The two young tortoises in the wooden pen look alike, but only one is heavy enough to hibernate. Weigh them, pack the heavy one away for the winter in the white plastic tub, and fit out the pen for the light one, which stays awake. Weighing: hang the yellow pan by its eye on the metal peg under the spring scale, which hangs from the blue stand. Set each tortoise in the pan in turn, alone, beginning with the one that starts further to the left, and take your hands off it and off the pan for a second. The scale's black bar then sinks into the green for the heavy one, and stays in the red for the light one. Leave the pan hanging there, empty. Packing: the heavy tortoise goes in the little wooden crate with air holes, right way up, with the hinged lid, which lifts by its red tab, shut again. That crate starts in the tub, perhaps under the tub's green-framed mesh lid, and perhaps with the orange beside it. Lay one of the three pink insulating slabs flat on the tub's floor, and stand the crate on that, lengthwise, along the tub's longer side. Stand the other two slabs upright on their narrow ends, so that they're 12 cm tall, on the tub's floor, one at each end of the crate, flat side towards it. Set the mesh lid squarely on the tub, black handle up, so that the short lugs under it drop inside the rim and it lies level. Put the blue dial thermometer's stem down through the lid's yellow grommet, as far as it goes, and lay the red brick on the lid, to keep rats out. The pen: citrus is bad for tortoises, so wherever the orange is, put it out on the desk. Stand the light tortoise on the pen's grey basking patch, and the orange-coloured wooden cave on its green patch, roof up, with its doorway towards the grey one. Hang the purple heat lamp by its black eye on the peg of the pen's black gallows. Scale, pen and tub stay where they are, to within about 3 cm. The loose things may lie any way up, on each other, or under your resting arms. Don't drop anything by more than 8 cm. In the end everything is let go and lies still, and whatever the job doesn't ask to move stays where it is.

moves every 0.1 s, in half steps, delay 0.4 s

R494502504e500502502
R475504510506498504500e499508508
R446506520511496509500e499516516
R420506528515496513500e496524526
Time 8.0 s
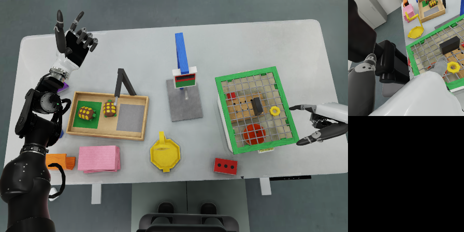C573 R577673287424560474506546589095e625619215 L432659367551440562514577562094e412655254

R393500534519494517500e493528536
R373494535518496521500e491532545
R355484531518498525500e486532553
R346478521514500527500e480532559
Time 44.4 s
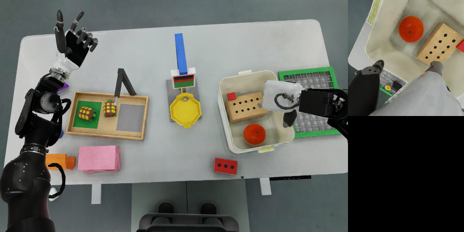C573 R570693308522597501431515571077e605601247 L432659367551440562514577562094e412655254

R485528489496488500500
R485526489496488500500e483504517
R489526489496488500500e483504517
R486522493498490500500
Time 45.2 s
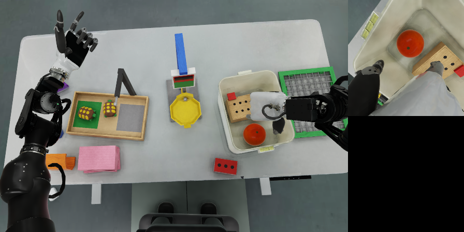C573 R564702305522597501421518559077e601604253 L432659367551440562514577562094e412655254

R496516494498496500500
R498516494498496500500
R498514494500494500500
R498514494
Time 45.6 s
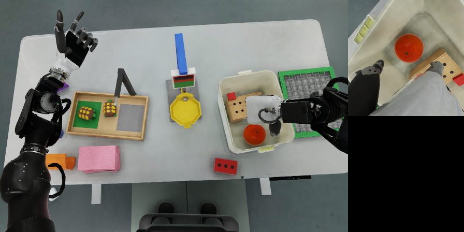C573 R562706304522597501418518555077e599606254 L432659367551440562514577562094e412655254

R498514494500496502500
R499514492
R500514494498498500500e489500507
R498512494e487498509
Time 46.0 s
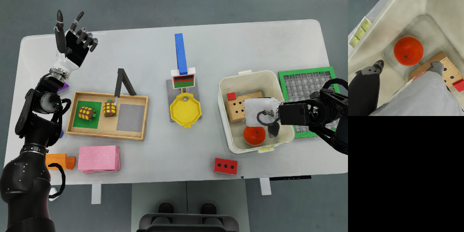C573 R562708303522597501417518553077e599607255 L432659367551440562514577562094e412655254

R494506500500496500500
R496506500
R498510498500496500500
R498512494
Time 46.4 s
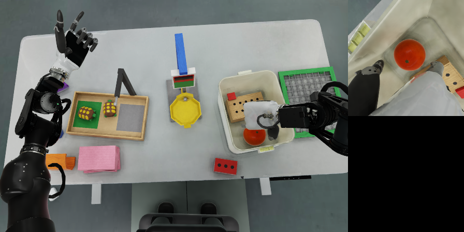C573 R562711302522598501416519551077e598608256 L432659367551440562514577562094e412655254

R498512494500496500500
R498512494
R498512494498496502500
R500508496
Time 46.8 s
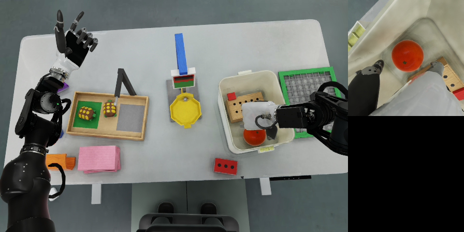C573 R561712302522598502415518549077e597608257 L432659367551440562514577562094e412655254

R502504496
hold
hold
hold
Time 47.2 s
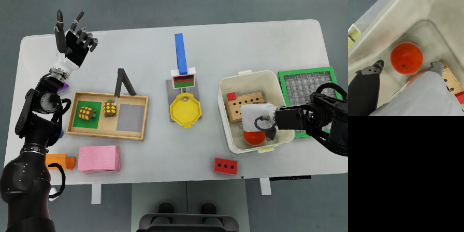C573 R561713301521598502414518548077e597609257 L432659367551440562514577562094e412655254

hold
R502508498
R502514498
R504518500
R502516500
R502514500
R502512500
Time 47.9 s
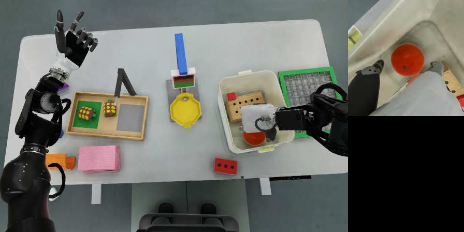C573 R561715301521598501414518547077e597610258 L432659367551440562514577562094e412655254

R502510500
R502510500
R500506502
R502506502e489498507
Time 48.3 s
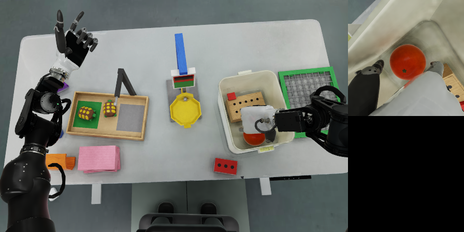C573 R562717301521598501414518547077e596612258 L432659367551440562514577562094e412655254

R502508502e487498507
R496504506
R498506506
R500508504
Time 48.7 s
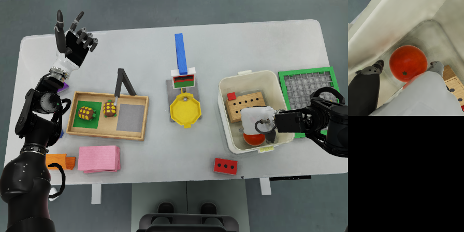C573 R563720300521598500414518547077e596613259 L432659367551440562514577562094e412655254

R502510502
R502510500
R502510500
R500506502
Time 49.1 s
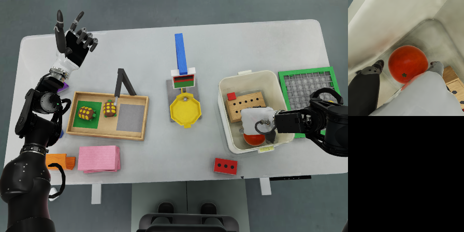C573 R562721301521598501414518547077e595613260 L432659367551440562514577562094e412655254

R500502502500500500471
R500500502500500500471
R500500502502500500484
R498500502502500500484
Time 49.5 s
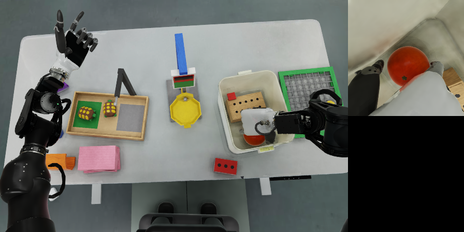C573 R563722301521598501414518547077e594614260 L432659367551440562514577562094e412655254

R498500500500502500484
hold
hold
hold
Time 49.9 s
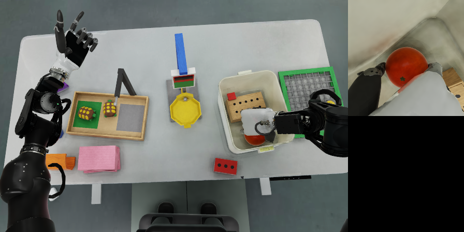C573 R563723301521598502413518547068e594615260 L432659367551440562514577562094e412655254

hold
R502474506500504500490
R503448510500508500490
R508416523500520502490
R514400525498528502490
R523392520498534504490
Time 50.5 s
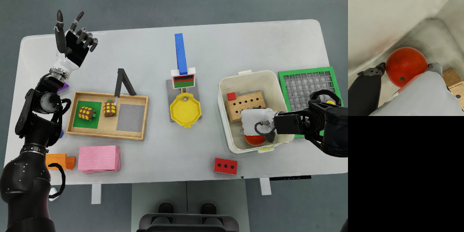C573 R563722300521598500414519548068e595612259 L432659367551440562514577562094e412655254

R527390508500536506490
R537400489502536506490
R544408475502536506490
R549428468504536506490
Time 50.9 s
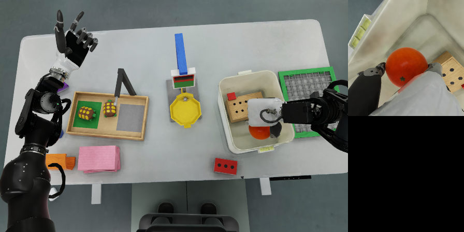C573 R565704303520598493424520562068e599603253 L432659367551440562514577562094e412655254

R548442470506534506490
R540464475504526504490
R529478486504516502490
R523486488504512502490
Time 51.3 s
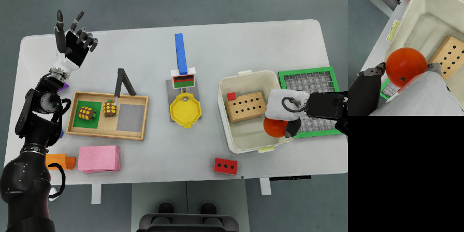C573 R574688298515598488442518579068e607595241 L432659367551440562514577562094e412655254

R525488488502514500490
R521490492502512500490e508496475
R521494492502510500490
R519494491504510500490
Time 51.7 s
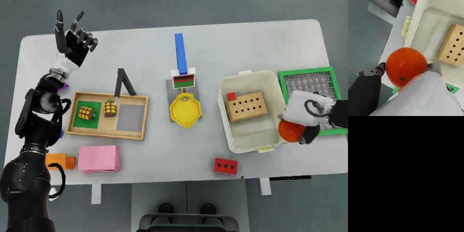C573 R580683293511599488453516587068e613594230 L432659367551440562514577562094e412655254

R525498488504514500490
R525500488502514500490
R519500491502510500490
R519504491502510500490
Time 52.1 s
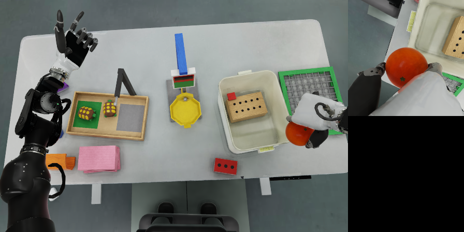C573 R585682290511599487460516590068e615594225 L432659367551440562514577562094e412655254

R521510490502510500490
R523512488500512500490
R523512488500512500490
R519510491502510500490
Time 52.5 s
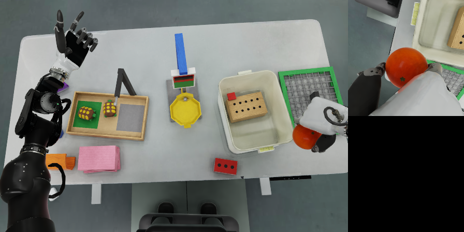C573 R589683288510599487467516593068e618596220 L432659367551440562514577562094e412655254

R517514491502508500490
R517518491500508500490
R517524489498510500490
R515524491500510500490
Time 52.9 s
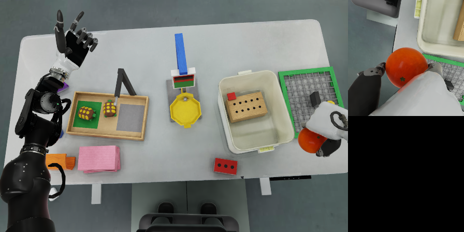C573 R593686285510599486474516595068e620599217 L432659367551440562514577562094e412655254

R513520491500508500490
R509522491500506500490
R509526493500506500490
R509530491498506500490
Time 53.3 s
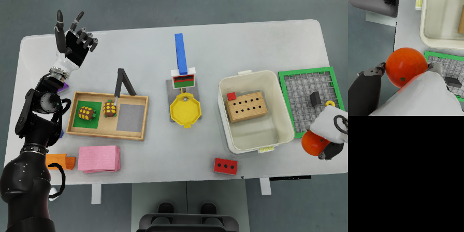C573 R597689284510599486480516597068e620600216 L432659367551440562514577562094e412655254

R509530491498506498490
R509526491498506498490
R505526490498506500490
R503528492498506500490
